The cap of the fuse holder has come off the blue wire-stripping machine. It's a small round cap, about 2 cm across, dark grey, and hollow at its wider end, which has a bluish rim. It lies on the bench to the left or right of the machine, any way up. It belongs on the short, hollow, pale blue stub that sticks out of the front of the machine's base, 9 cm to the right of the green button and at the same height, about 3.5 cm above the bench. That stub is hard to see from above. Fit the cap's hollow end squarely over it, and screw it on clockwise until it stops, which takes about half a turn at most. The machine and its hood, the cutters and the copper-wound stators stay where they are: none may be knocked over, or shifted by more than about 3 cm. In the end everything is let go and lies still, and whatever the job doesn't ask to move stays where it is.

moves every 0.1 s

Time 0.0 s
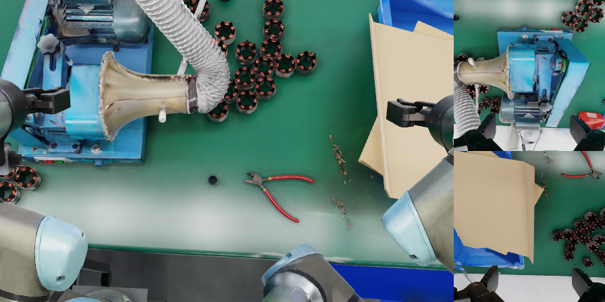C576 R578713323501587549400500502088 L423715329501588548400501501087

R488511498501504500500
R476521497502508500500
R459536494504514499490
R452543493504516499490
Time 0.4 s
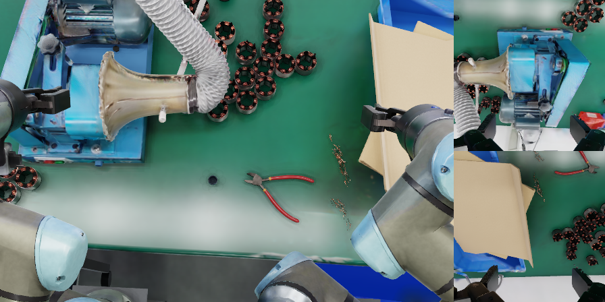C576 R569722322508586551401501514082 L423715329501588548400501501087

R447549491505518499485
R448549492504518499494
R448550492505518499488
R448551492504518499493
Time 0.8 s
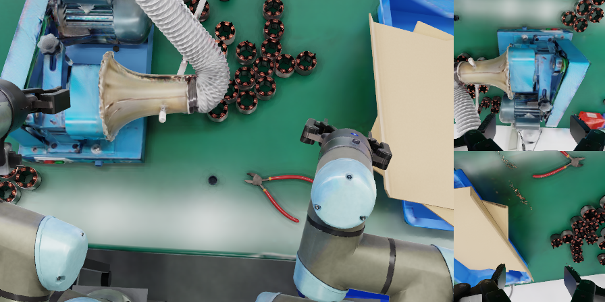C576 R549740320521583552407501536068 L423715329501588548400501501087

R449551492504517499488
R449551492504517499494
R449552492504517498489
R450553492504517498494
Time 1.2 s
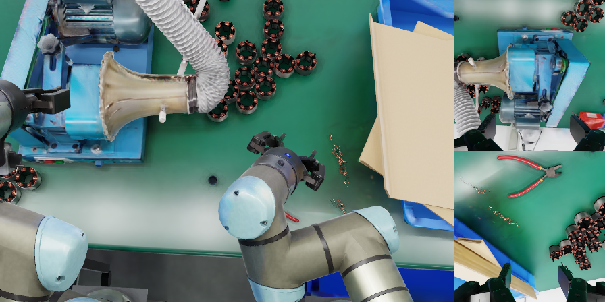C576 R531759317534580550417500556057 L423715329501588548400501501087

R451554492503517497489
R451554492503517497494
R451553492503517497495
R451553492503516497500
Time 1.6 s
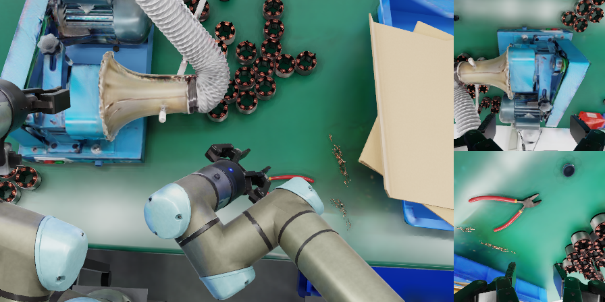C576 R513778315547576544431501572048 L423715329501588548400501501087

R452554492503516497500
R452555493503516497500
R457550493503515498500
R462545494502513498500
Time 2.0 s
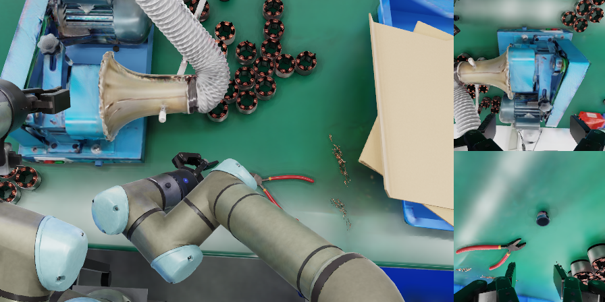C576 R497797313558573536446501584048 L423715329501588548400501501087

R471533495501510499500
R478525497501507499500
R489512498501504500500
R495506499
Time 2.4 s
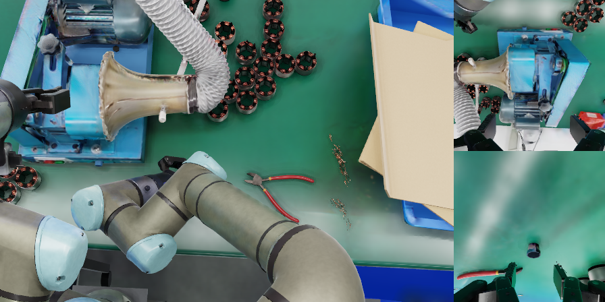C576 R490806312562572532454500589048 L423715329501588548400501501087

hold
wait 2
R501504501
R502507502
R503509502
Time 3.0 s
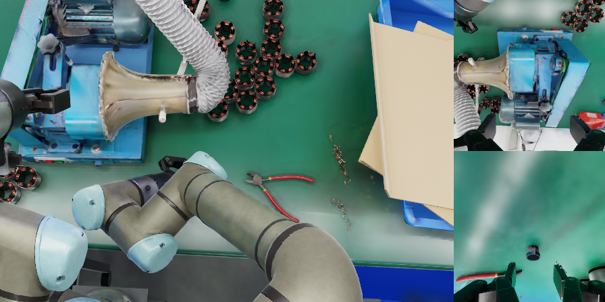C576 R490807312561572532454500589048 L423715329501588548400501501087

R504509501
R504508501
R503507501
R502506501
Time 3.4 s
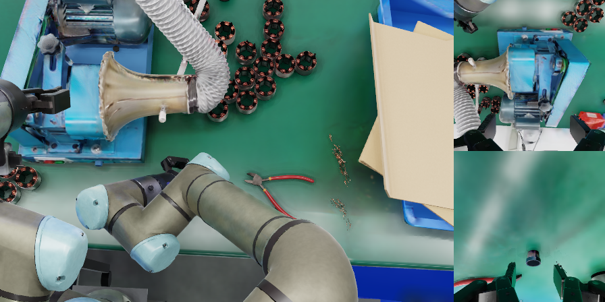C576 R491810312561572532454500589048 L423715329501588548400501501087

R503506501
R503505501
R503504501500500499496
R502504501500500499495
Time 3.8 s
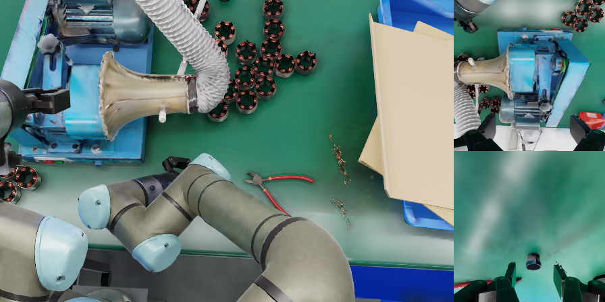C576 R491811313562572532454500589046 L423715329501588548400501501087

R502504501
R501504501
R502503500
R502503500
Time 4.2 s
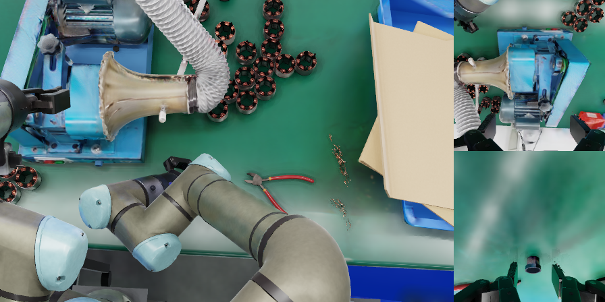C576 R492812313562572532454500589044 L423715329501588548400501501087

R502503500
R502503501
R502503501
R502503500
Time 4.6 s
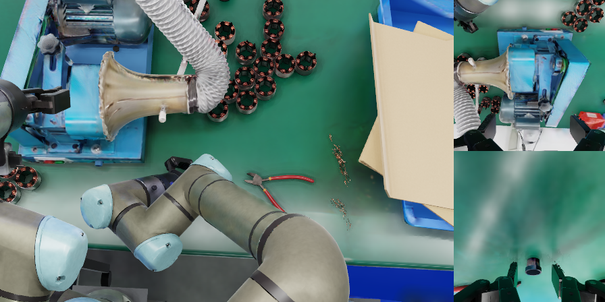C576 R492813313562572532454500589044 L423715329501588548400501501087

R502503500
R502503500
R502503501
R502503500
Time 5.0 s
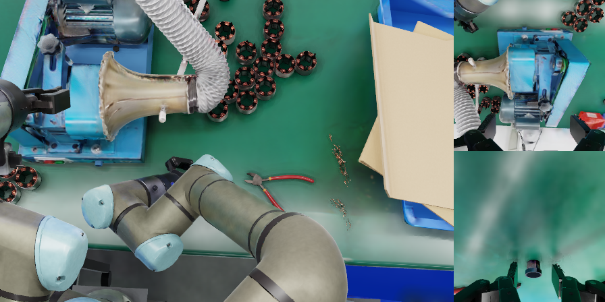C576 R492814313562572532454500589044 L423715329501588548400501501087

R502503500
R501502500
hold
R501500500500500500460
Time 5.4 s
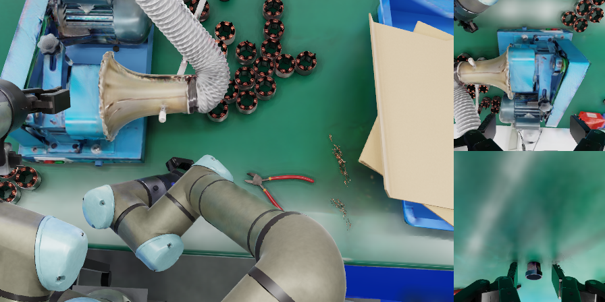C576 R493815313562572532454500589043 L423715329501588548400501501087

R501500500500500500460
R501500500500500500460
R500500500500500500473
R500500500500500500480
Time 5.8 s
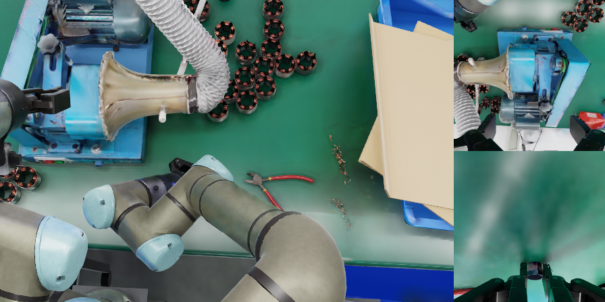C576 R493815313562572532454500589020 L423715329501588548400501501087

R500500500500500500480
R500500500500500500480
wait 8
R501497500494500512490
R501494500487500523490
R501493500483500531490
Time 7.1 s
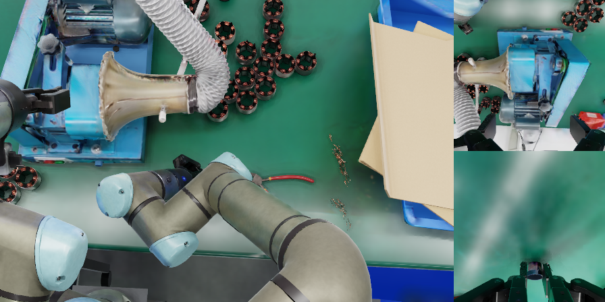C576 R493814313548584525454500589020 L423715329501588548400501501087

R499494501483499531490
R500496501483500531490
R500497501483500531490
R500498500483500530490
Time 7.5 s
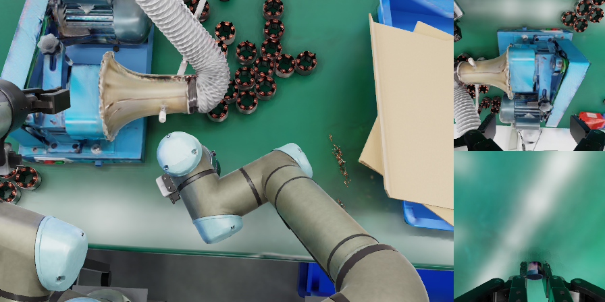C576 R493813314511599505454500589020 L423715329501588548400501501087

R500499500483500531490
R500500500483500531490
R501501500483500531490
R500502500483500530490
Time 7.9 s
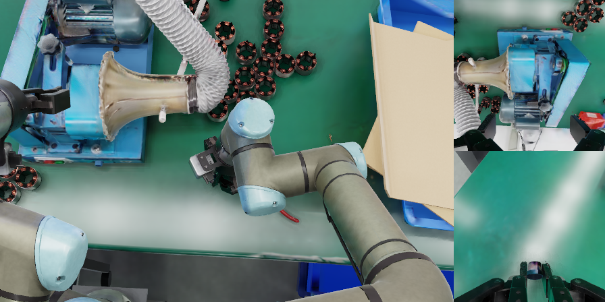C576 R493813314472595485453500589020 L423715329501588548400501501087

R500503500483500531490
R500505500483500531490
R500505501483500531490
R500504501489500519490
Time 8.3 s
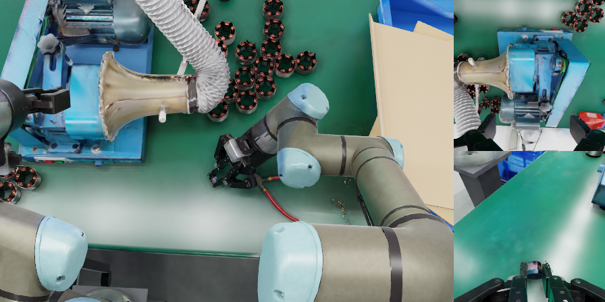C576 R493814313439572468453500588020 L423715329501588548400501501087

R500503501496500508490
hold
hold
R499500500500500500515
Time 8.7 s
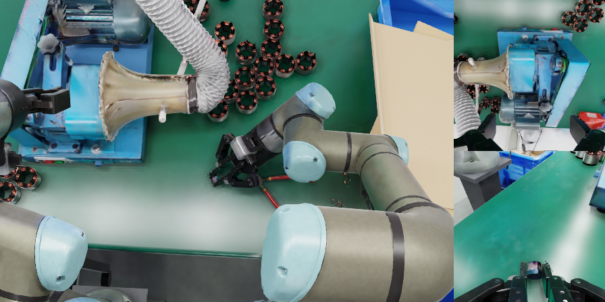C576 R493815314437570467453500588020 L423715329501588548400501501087

R499500500500500500515
R499500500500500500515
R500500500500500500508
hold
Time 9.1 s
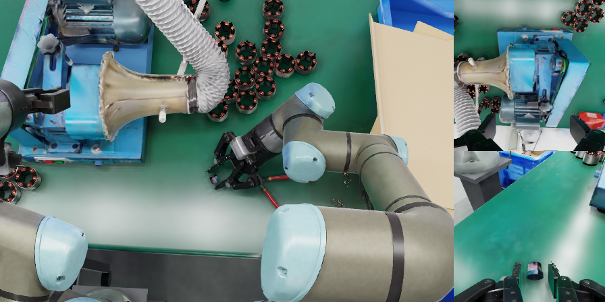C576 R493815314437570467453500588035 L423715329501588548400501501087

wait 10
R500497500503500494500
R499493500506500489500
R498491499512500479500
R497491498515500474500
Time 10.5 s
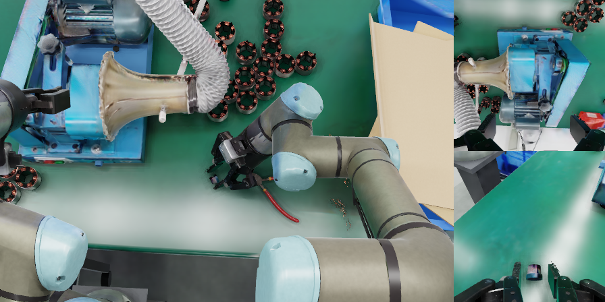C576 R493813313450582473453500588035 L423715329501588548400501501087

R496493497517500470507
R495493497516500471507
R494495497516500471510
R494495498517500471500
